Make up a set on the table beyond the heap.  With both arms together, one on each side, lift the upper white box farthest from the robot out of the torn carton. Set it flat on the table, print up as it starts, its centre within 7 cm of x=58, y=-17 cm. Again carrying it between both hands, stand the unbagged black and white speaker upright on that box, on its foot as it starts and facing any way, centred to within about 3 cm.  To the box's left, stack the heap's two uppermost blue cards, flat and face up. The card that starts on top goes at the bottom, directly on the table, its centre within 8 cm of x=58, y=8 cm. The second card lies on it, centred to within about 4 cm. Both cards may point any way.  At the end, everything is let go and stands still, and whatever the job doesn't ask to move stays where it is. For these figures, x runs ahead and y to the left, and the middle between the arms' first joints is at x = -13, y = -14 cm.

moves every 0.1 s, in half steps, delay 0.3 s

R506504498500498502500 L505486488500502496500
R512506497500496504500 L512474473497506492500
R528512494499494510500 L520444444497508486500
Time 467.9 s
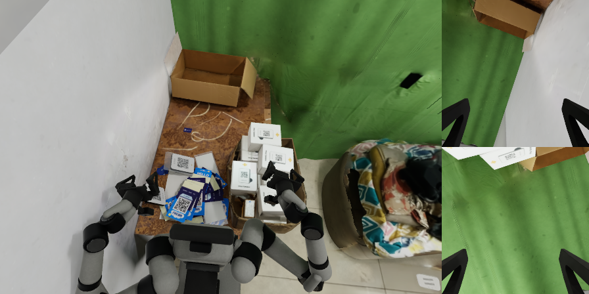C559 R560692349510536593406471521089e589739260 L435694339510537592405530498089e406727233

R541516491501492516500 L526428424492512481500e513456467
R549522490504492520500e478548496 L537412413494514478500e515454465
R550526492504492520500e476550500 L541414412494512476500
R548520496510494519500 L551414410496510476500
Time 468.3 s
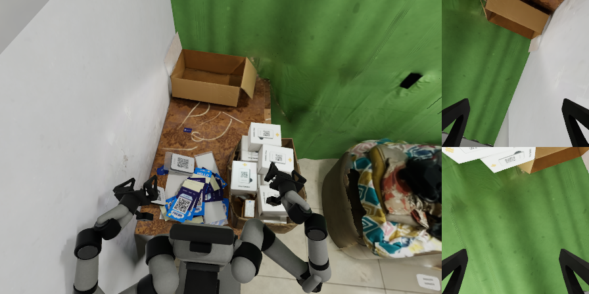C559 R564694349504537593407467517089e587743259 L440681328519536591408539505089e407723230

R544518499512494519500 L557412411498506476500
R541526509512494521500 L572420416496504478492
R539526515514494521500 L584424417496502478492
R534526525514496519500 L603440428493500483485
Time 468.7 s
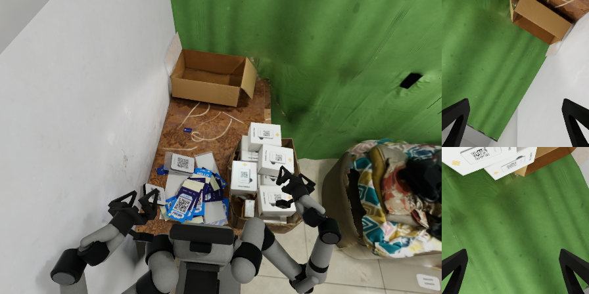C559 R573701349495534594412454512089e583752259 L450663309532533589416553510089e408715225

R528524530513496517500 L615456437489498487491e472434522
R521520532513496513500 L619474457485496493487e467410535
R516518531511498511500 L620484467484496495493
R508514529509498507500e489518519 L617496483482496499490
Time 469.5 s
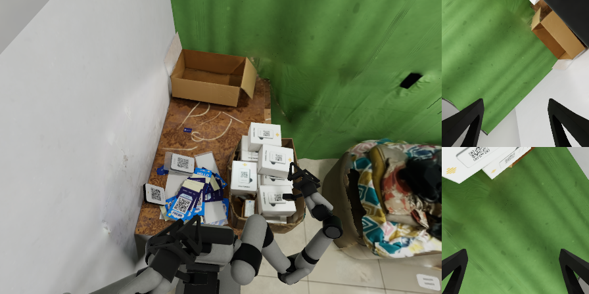C559 R584712360486521597423436503089e575764267 L490643288532536587429570497058e404683238

R506514550505500508500 L611536559471492494491e592398577
R502514554501500508495 L604550576473486492486
R502510556498500506495 L599548584477486490491
R502508556496502504500 L577562610473484492486
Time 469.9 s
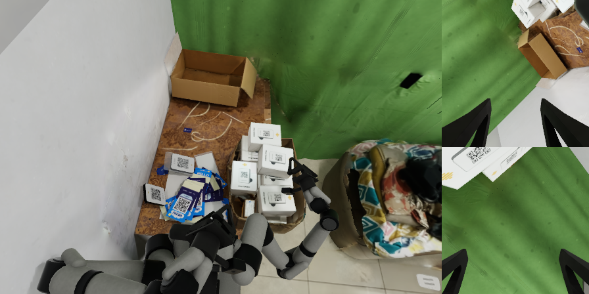C559 R585716370485519597426432502089e575766271 L509648299529553580434571476042e413656260

R502506556494502504500 L562566620473486492492e572466577
R500506554492502503500 L546570625475486488487e555480582
R502506552488502503500 L536574624475488486493
R504508550486502501500 L528582622473490486489
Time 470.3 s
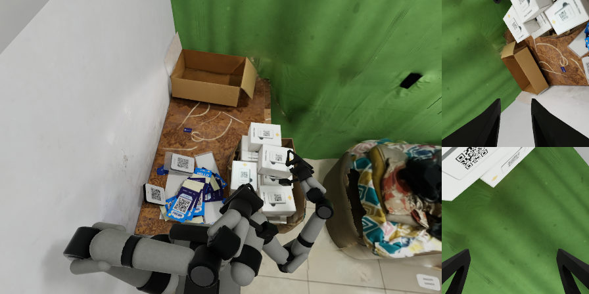C559 R584719381484521596430429504084e576765277 L525657319525562574443571459024e428646275

R504506550486502501500 L520586625473490484493
R502504548484502501500 L512592623472490480493
R504504546482502499500 L508596622472492476500
R501502544480500500500 L501600620474490474495
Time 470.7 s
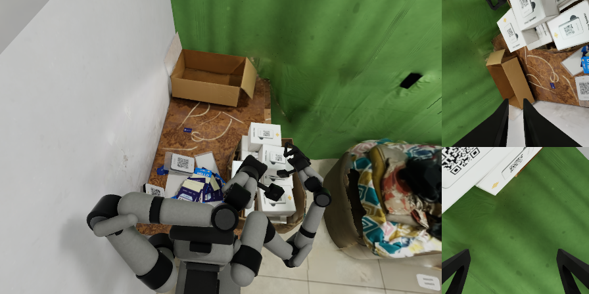C559 R583722391483529594432428510084e581760282 L531671344527570566455570444008e435646294

R501502542480498502500 L497604619474488472500e488562601
R503502540480496502500 L497608611475484468500e485572595
R503502538480496500500 L497608609477482466500
R505500536478496500500 L494614603477480464500
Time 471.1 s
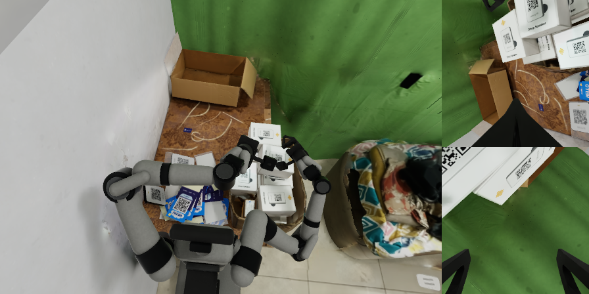C559 R583724400482542589433429520084e587752287 L531688369536574557472567431000e434655316

R505498536478496500500 L492620601475478462500
R509498533478494498500 L490624597475474460500
R506498530478494498500 L489624595477472458500
R508496525478494498500 L489622587478470456500
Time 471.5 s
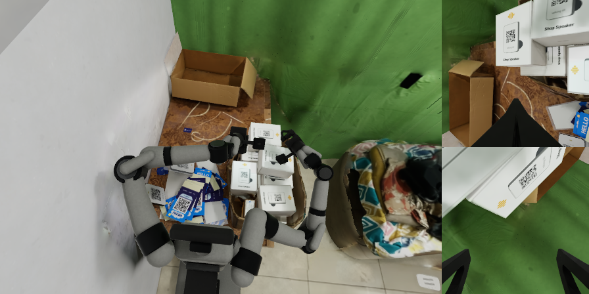C559 R583727408478555580433432529084e592740294 L530707391547570554500562421000e431673333

R508496523478492500500 L488616583478468456500
R509490515484494499500 L493584559483476467500e498582520
R507484511492496499500 L497558536488484477500e501552512
R502486504 L503522512495492488500
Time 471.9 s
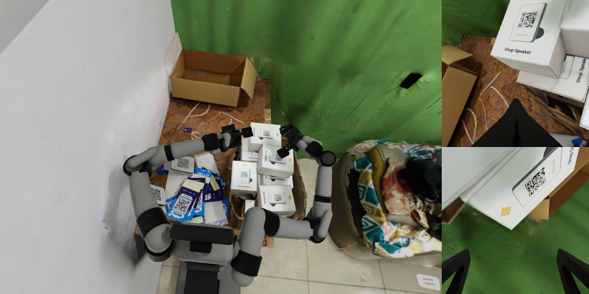C559 R583731414473569568432437537084e594727301 L526730411555561557533546418000e428693343

R498496502 L508508499498498494500
L504500498
hold
hold
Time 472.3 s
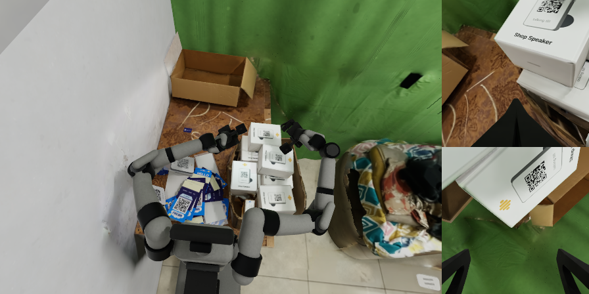C559 R584727415473571565430439538084e594721305 L525738415557559558543539418000e428702345

hold
hold
hold
hold
hold
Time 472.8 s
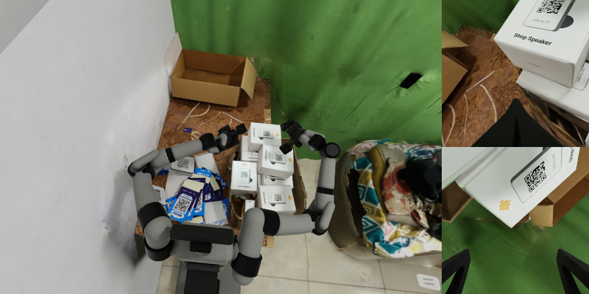C559 R584728415473571565430439538084e594721305 L526737415557559558543538418000e428703345

R496510506 L513512507
R493520513 L525522512
R484536525 L540536523
R477544536 L548542528
R478528526 L535534515
R476520528 L539536511
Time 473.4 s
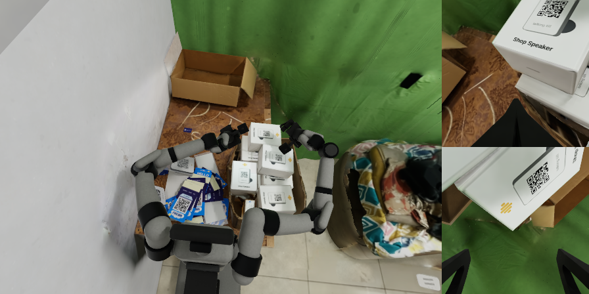C559 R583732417474572564430440539084e593723307 L530739419557558559545538419000e432705347

R477520536 L542536523
R472518532 L543532517
R467512519 L538522503
R477500510 L530508494
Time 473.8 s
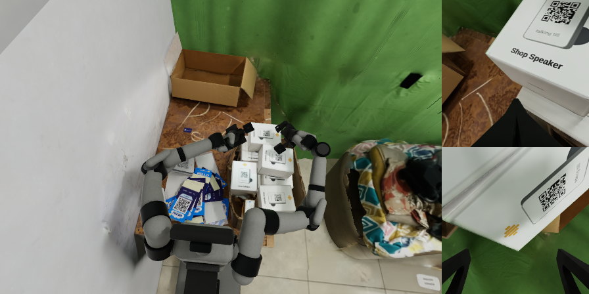C559 R580740423475572564430440539084e590727311 L537746424556558559545538419000e440708349

R478496506502498502500 L523502490500504500500
R476496502502494502500 L521498486500506498500e506514502
R474498502502494504500 L523496484500506498500e504516502
R472498502502494504500 L527496480500508498500
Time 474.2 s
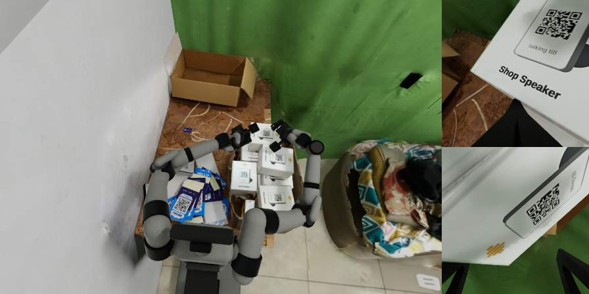C559 R575741425473572564430439538084e587729313 L543747424558558558544538419000e446710350

R466496503502492504500 L532494475500510498500
R466486503502492504500 L532484477500510496500
R468476503504492504500 L532472477500510496500
R468460503504492506500 L532456477500510496500
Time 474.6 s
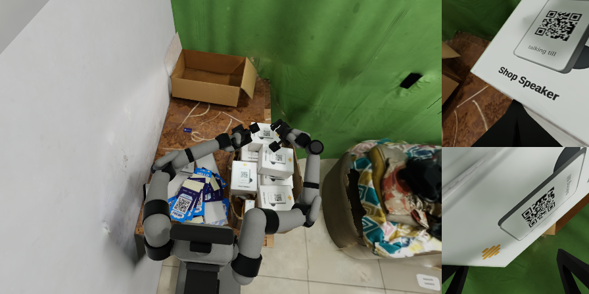C559 R575741425473572564430440538085e587729313 L543747425557557559545539419000e446711350

R468442503504492506500 L532440477500508494500
R470432504508492505500 L532436479502508494500
R470432504510492503500 L530446478502510496500
R470452504508492505500 L530470476500510496500
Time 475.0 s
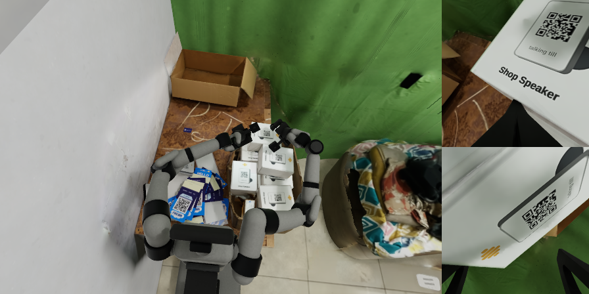C559 R575740425473573562430441540085e587728314 L543744425557557558545538419000e446710350

R470464504506492506500 L530482476500510496500
R470472502506492506500 L530486476500510496500
R470472502506492506500 L530486476500510496500
R470472502508492505500 L530488476500510496500
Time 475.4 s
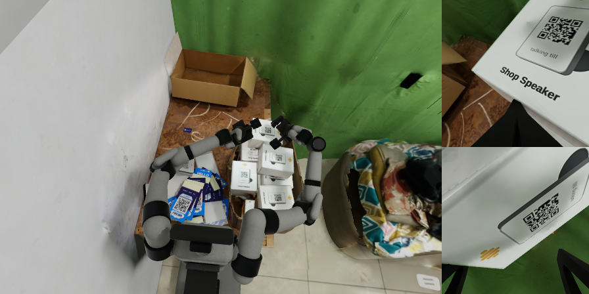C559 R575735425473573563430440539085e587726315 L543739425558556559545539419000e446708350

R470472502508492505500 L530488476500510496500
R470472502508492505500 L530488476500510496500
R468472503508492505500 L530488476500510496500
R468472503508492505500 L530488476500510496500
R468470503508492505500 L530488476500510496500
R470470504508492505500 L530488476500510496500
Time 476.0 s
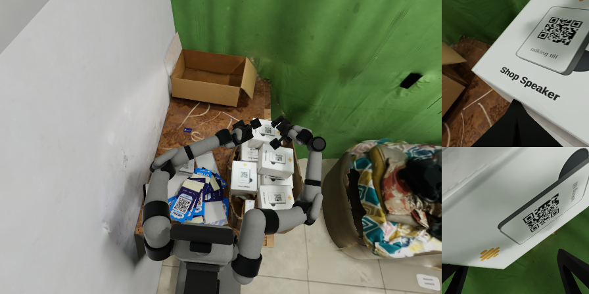C559 R575736425473573563430441539085e587725315 L543739425558556559545539419000e446708350

R470470504508492505500 L530488476500510496500
R455464512508490503500 L526480478499508492500
R437460519508486503500 L523474482499506488500
R412452535510484499500 L500466502497498482500
R395446546510482497500 L483462515496492478500
R374446554510480497500 L464464523498488476500
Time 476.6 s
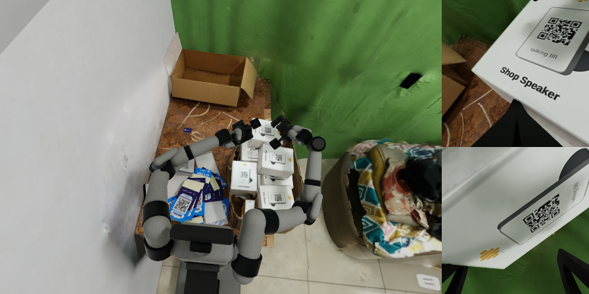C559 R574735426474574562429442539085e586725317 L542738426558556560546538420000e445708350

R364446555510478495500 L456474524498490476500
R356454551510478495500 L448486526496490478500
R351460550512480495500 L446490528496490478500
R349470546512482495500 L448496528496492478500
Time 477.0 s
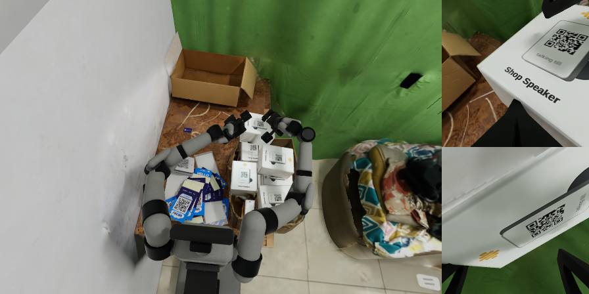C559 R560732435476576561422447535086e578722326 L529734434556549566561530426000e438711350

R349478544510484495500 L448502528496494480500
R351488540508484497500 L452516526497498482500
R351494540510484497495 L456526528494500480500
R360510535510486499495 L464546525495500482500
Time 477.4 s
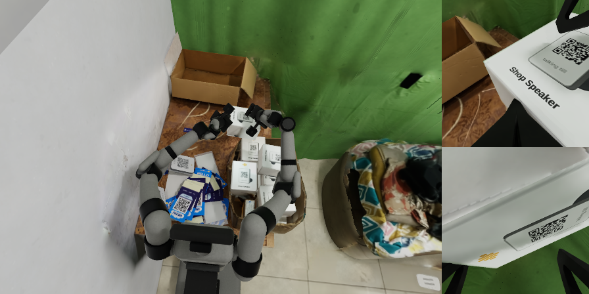C559 R541734444481578560415456530086e567720335 L511735444552545573573521435000e430715348

R366524529510488501500 L472560520495500484500
R379540524508488503500 L489574515497502484500
R385552521508488505500 L499582512497504484500
R397560516508490503500 L513588507495506484500
